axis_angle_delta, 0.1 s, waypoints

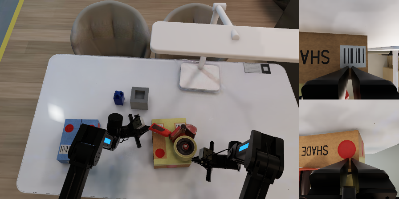R 345 -207 67, 17 85 -49, -98 20 1, 0. L 491 -5 63, 30 -89 -35, 95 32 0, 0. Camera 67 -26 1104, 49 2 -87, 3 -100 -1

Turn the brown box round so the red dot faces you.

right position: -1.0 0.8 0.0; rotation: -0.74 0.11 0.66 0.9; gripper: 0.0
left position: 0.2 -1.0 -0.2; rotation: -0.14 0.67 -0.73 1.7
